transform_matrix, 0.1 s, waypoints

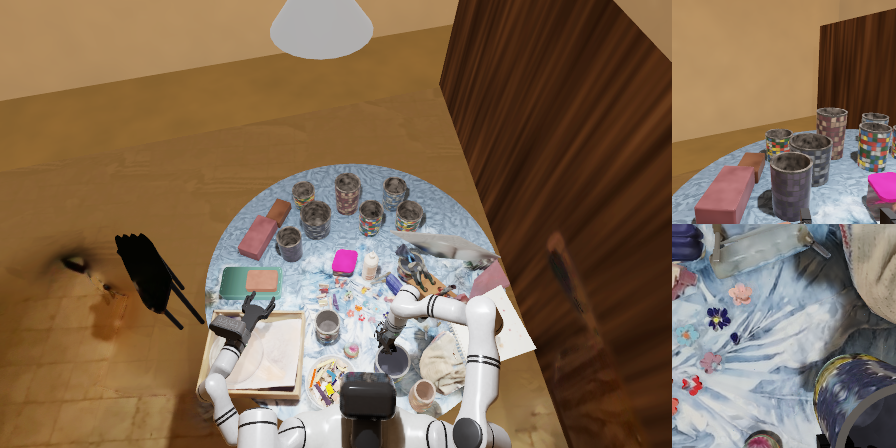R 302 -79 122, -10 12 -99, -86 -51 2, 12. L 423 317 235, 92 -27 -28, -28 -96 1, 62. Camera -96 50 1432, 56 2 -83, 2 -100 -1
right matrix: 0.501 -0.860 -0.095 0.302 -0.852 -0.510 0.116 -0.079 -0.148 0.023 -0.989 0.122; gripper: 0.012
left matrix: 0.271 -0.280 0.921 0.423 -0.072 -0.960 -0.271 0.317 0.960 0.007 -0.281 0.235; gripper: 0.062

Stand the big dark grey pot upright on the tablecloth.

right matrix: 0.499 -0.863 -0.080 0.308 -0.853 -0.505 0.131 -0.074 -0.154 0.003 -0.988 0.122; gripper: 0.028
